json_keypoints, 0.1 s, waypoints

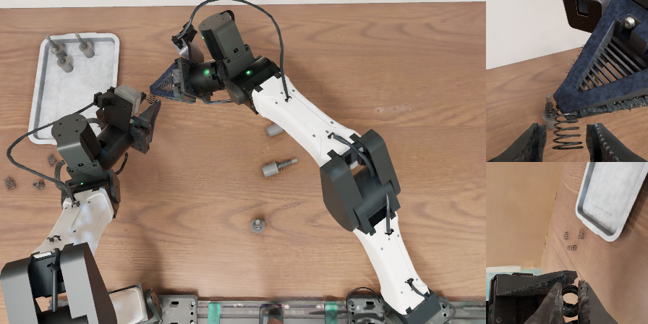R 418 223 181, -3 92 -38, 26 -36 -89, 13. L 395 243 172, 85 -45 -27, -46 -89 0, 26. Camera 28 39 888, 32 2 -95, 0 -100 -2
{"right": {"points": [421.0, 112.2, 227.1, 413.6, 229.1, 196.1, 422.3, 217.1, 166.5]}, "left": {"points": [292.6, 296.3, 204.8, 384.4, 222.6, 172.4, 405.5, 263.0, 172.5]}}

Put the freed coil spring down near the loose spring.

{"right": {"points": [421.2, 112.4, 227.8, 414.7, 227.7, 192.7, 421.2, 218.4, 170.1]}, "left": {"points": [292.0, 295.1, 203.1, 388.1, 229.0, 171.1, 401.3, 254.7, 171.0]}}
